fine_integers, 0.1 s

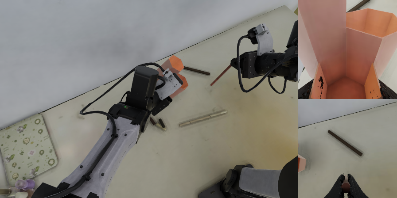R 305 -400 168, 68 15 -72, -10 -95 -29, 6. L 363 -177 96, 41 -61 -68, -91 -25 -32, 54. Camera 104 -2 700, 37 -19 -91, -46 -89 0
30451,-40042,16832,-26969,2867,-10331,646,36296,-17729,9592,20275,-17783,11454,5420

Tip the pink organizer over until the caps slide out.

30454,-40044,16850,-26976,2863,-10351,0,35757,-20994,9773,18454,-15313,12022,4174
